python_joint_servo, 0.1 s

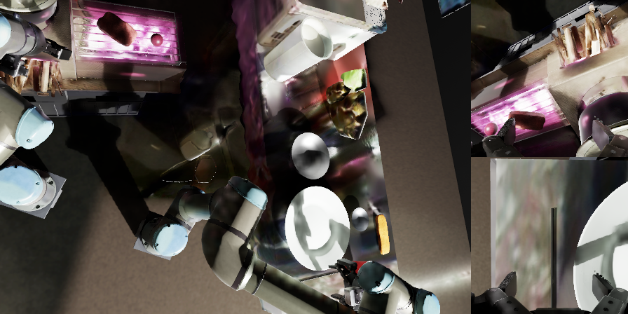R joints -10 -87 62 -66 -90 -35, 50 -746 484, 0 1 -100, 90 44 1, 88. L joints 73 -128 113 -104 -82 -15, 369 320 419, 49 1 -87, -2 100 0, 88. Camera 0 8 1276, 33 -32 -89, 32 -85 42
right.servo_j([-0.172, -1.517, 1.091, -1.148, -1.577, -0.607])
right.gripper.move(0.088)
left.servo_j([1.282, -2.228, 1.968, -1.817, -1.429, -0.263])
left.gripper.move(0.088)

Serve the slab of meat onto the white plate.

right.servo_j([-0.170, -1.519, 1.096, -1.157, -1.577, -0.607])
right.gripper.move(0.087)
